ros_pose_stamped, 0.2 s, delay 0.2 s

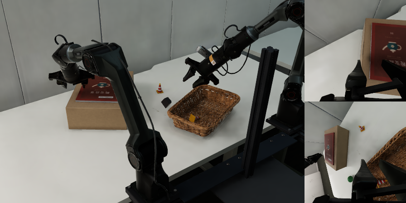R 320 -112 141, 55 36 -75, -42 -66 -62, 41. L 540 286 151, 50 -27 -82, -51 -86 -2, 61. Camera -592 705 805, 70 -48 -53, -57 -82 0
right_pose: {position: {x: 0.3204, y: -0.1121, z: 0.1412}, orientation: {x: -0.886, y: 0.304, z: -0.216, w: 0.275}}
right_gripper: {position: 0.0412}
left_pose: {position: {x: 0.5404, y: 0.2861, z: 0.1513}, orientation: {x: 0.921, y: -0.253, z: 0.289, w: 0.070}}
left_gripper: {position: 0.0613}

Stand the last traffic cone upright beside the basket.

right_pose: {position: {x: 0.2572, y: -0.1019, z: 0.1100}, orientation: {x: -0.802, y: 0.567, z: -0.017, w: 0.187}}
right_gripper: {position: 0.0422}
left_pose: {position: {x: 0.5547, y: 0.2874, z: 0.1499}, orientation: {x: 0.911, y: -0.276, z: 0.294, w: 0.084}}
left_gripper: {position: 0.0624}
